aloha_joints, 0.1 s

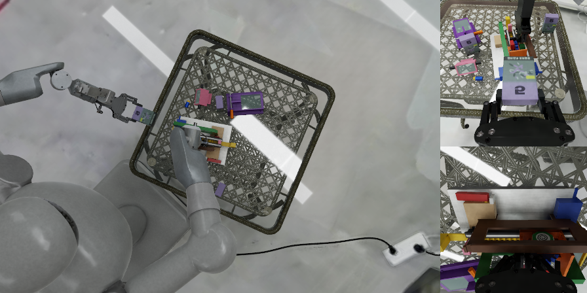R joints 96 10 -121 -73 -35 -52 34, 463 -14 92, 8 6 -99, -56 83 1, 5. L joints -31 85 55 -111 -58 3 -38, 380 198 183, 37 -79 -49, -91 -42 -1, 50. Camera 414 -191 1491, 7 7 -99, 71 -70 0
[-0.548, 1.484, 0.966, -1.936, -1.008, 0.053, -0.662, 0.72, 1.682, 0.181, -2.103, -1.272, -0.605, -0.904, 0.597, 0.07]

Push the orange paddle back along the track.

[-0.548, 1.484, 0.966, -1.936, -1.008, 0.053, -0.662, 0.10, 1.684, 0.183, -2.107, -1.264, -0.613, -0.909, 0.594, 0.00]
